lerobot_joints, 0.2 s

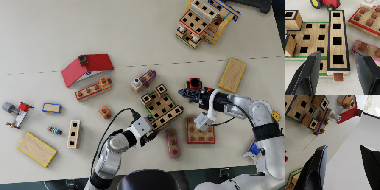R joints -53 -83 43 12 -25 -58 10, 316 -136 176, 43 75 -51, 1 56 83, 44. L joints -15 9 -25 -36 12 63 -43, 252 -40 62, 43 -76 -49, -87 -49 0, 43. Camera 69 12 950, 31 -2 -95, -8 -100 0
{"right_j1.pos": -53.3, "right_j2.pos": -82.9, "right_j3.pos": 43.4, "right_j4.pos": 12.5, "right_j5.pos": -25.3, "right_j6.pos": -57.7, "right_j7.pos": 10.3, "right_grip.pos": 52, "left_j1.pos": -14.9, "left_j2.pos": 9.4, "left_j3.pos": -24.8, "left_j4.pos": -36.5, "left_j5.pos": 12.3, "left_j6.pos": 63.2, "left_j7.pos": -43.5, "left_grip.pos": 52}

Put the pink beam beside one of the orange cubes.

{"right_j1.pos": -53.3, "right_j2.pos": -82.9, "right_j3.pos": 43.4, "right_j4.pos": 12.5, "right_j5.pos": -25.3, "right_j6.pos": -57.7, "right_j7.pos": 10.3, "right_grip.pos": 53, "left_j1.pos": -14.6, "left_j2.pos": 9.6, "left_j3.pos": -24.2, "left_j4.pos": -37.4, "left_j5.pos": 12.0, "left_j6.pos": 63.7, "left_j7.pos": -43.9, "left_grip.pos": 54}
